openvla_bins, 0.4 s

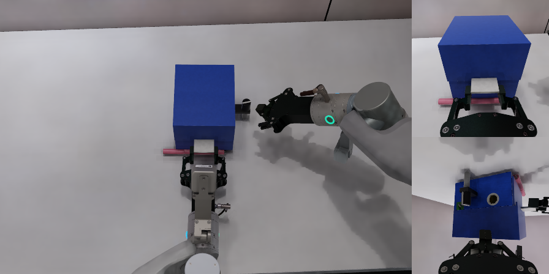R 108 -52 1048, -68 -3 73, -46 79 -40, 0. L -4 36 1071, 1 -81 58, 100 1 0, 40. Camera 1039, 0 -45 -89

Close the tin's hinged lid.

141 127 110 127 129 127 111 128 133 122 127 129 128 203
